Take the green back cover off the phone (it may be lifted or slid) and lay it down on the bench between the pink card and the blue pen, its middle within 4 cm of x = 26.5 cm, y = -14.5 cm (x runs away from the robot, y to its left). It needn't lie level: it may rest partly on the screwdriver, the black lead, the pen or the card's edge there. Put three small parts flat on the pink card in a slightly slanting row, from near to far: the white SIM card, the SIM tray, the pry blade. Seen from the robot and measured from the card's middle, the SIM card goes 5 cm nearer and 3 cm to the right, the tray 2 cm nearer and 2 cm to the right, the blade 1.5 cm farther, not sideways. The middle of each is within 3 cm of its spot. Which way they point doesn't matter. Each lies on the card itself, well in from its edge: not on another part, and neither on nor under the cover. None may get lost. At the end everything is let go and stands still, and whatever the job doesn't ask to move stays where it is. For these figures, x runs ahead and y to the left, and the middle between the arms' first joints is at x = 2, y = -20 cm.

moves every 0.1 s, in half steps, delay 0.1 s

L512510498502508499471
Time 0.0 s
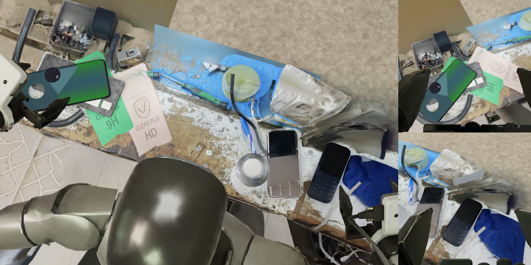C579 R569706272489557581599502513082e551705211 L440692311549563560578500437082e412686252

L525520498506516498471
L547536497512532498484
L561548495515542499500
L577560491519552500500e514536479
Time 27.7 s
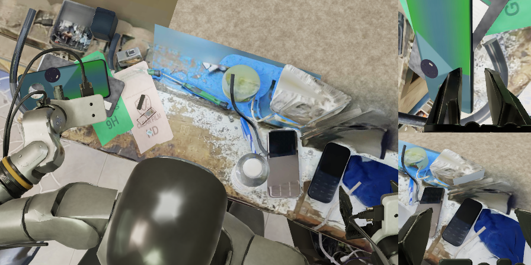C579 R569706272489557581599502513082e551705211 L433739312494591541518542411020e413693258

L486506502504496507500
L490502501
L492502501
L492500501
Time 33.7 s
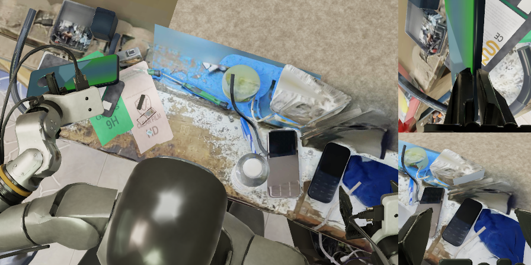C579 R569706272489557581599502513082e551705211 L436728317500581558520557420004e414694254

L496494506
L497496505
L497496503
hold
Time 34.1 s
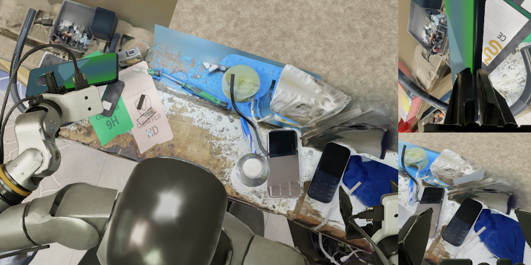C579 R569706272489557581599502513082e551705211 L435727318499581559520558421004e414694254

hold
hold
hold
L506500500503506501497
L513500500504512501497
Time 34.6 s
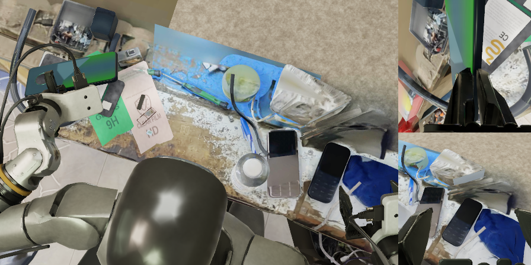C579 R569706272489557581599502513082e551705211 L435727318499580560519559421004e414694254

L525500500507524502497
L535500499509532501497
L546498498512544504497
L552498498514552504497
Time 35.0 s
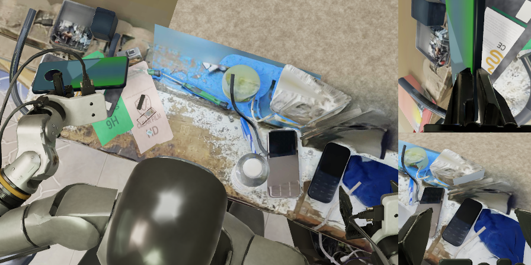C579 R569706272489557581599502513082e551705211 L441727318509577563503563422004e414693251

L558498498516558505497
L561498495518560503497
L563500492518562503497e500500494
L564500489516562503497e499500504
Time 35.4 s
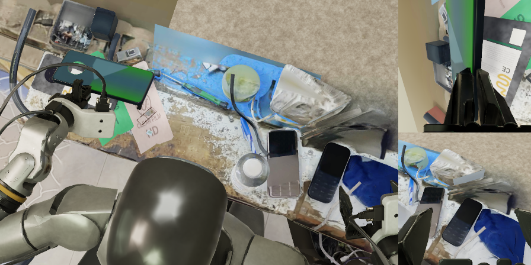C579 R569706272489557581599502513082e551705211 L452727318532570564471571436004e414692251

L594504479509562503497
L627508471501562502497
L646512458496562501497
L644520446490558501497
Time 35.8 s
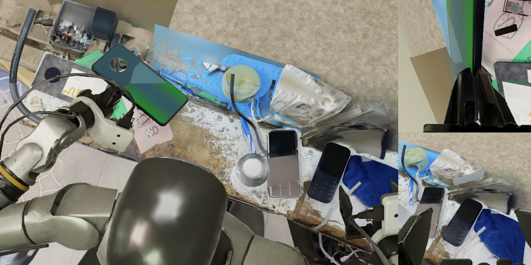C579 R569706272489557581599502513082e551705211 L470726316551568553450573454004e414694259

L619530446486548502497
L596538447484542503497e538556563
L558556458486526502497e531554524
L530564471491514503497
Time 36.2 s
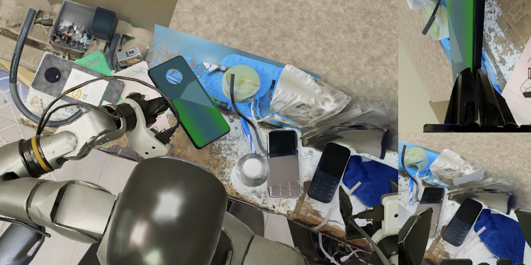C579 R569706272489557581599502513082e551705211 L489730310562569536440572466004e418699272

L509558482495506504497
L509542489
L506534492
L503538489494502502497
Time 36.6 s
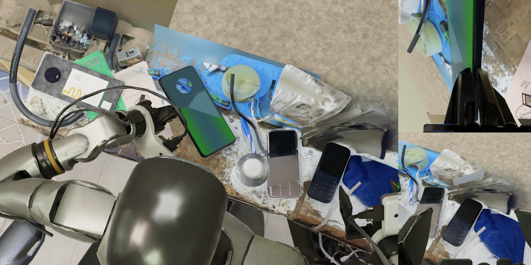C579 R569706272489557581599502513082e551705211 L490736310563569536439573468004e420704271

L498540488491500503497
L498540486491500503496
L498530486491502503496
L498520486493502504496
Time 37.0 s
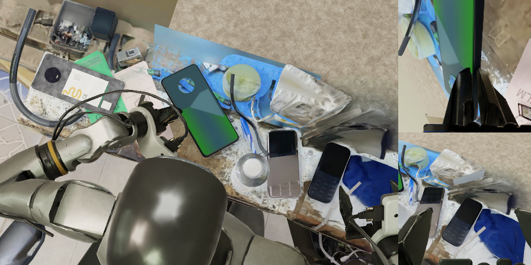C579 R569706272489557581599502513082e551705211 L490741310563569536440573468005e421705271

L499514485493502504496
L499512485493502504496
L499512485492500503496
L499512485492500503496
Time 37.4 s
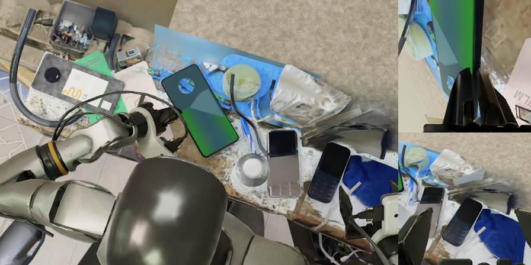C579 R569706272489557581599502513082e551705211 L490741310563569536439572468005e421705271

L500510487492502503496
L501506489494502502496
L500504494
hold
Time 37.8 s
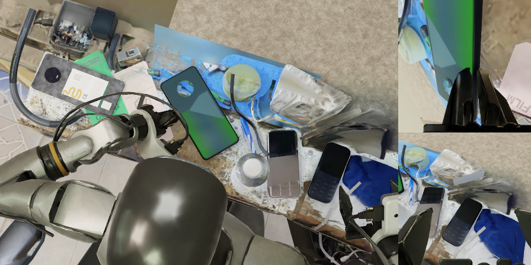C579 R569706272489557581599502513082e551705211 L490743308561571534437570466005e421705270

hold
hold
hold
L502498499502500499517
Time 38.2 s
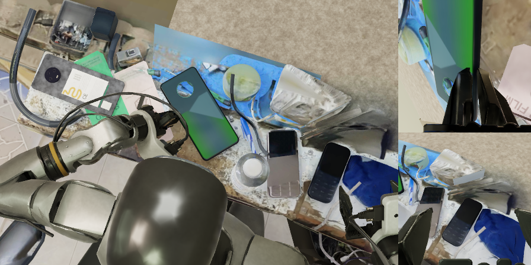C579 R569706272489557581599502513082e551705211 L490743308562571534437570466005e421705270

L500498500500500500517
L502494506503500497513
L503492508
L503492508
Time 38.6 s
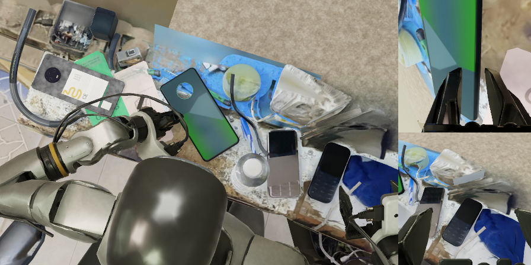C579 R569706272489557581599502513082e551705211 L490743308562571533437570466021e421705270

L501496504
hold
L496494499
L490490495
L485474488
